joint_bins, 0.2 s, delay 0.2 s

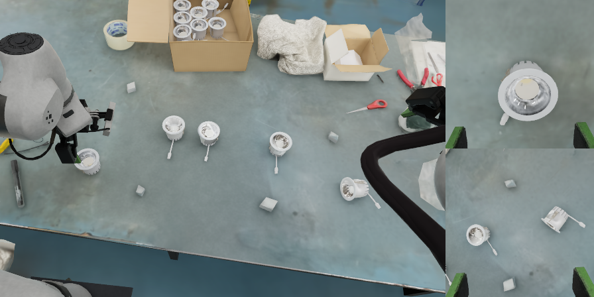R joints -3 -64 -6 -161 -4 126 35, 344 -362 392, 47 -2 -88, -56 -78 -28, 86. L joints -11 -8 18 -158 8 150 84, 385 354 107, -1 3 -100, -99 -14 0, 86. Camera 4 0 848, 49 -1 -87, 9 -99 7

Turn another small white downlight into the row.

128 128 128 128 128 128 128 255 128 128 128 128 129 128 128 255
